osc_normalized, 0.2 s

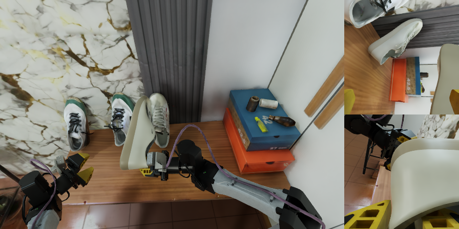R 257 92 291, 15 98 -15, 93 -9 35, 22. L 319 322 231, 78 -61 -13, 4 -16 99, 94. Camera -56 4 872, 69 -5 -72, -8 -100 -2

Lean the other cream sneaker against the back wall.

[0.092, -0.148, -0.041, -0.149, -0.041, -0.157, 1.00, -0.002, 0.000, -0.002, -0.002, 0.001, -0.008, -1.00]
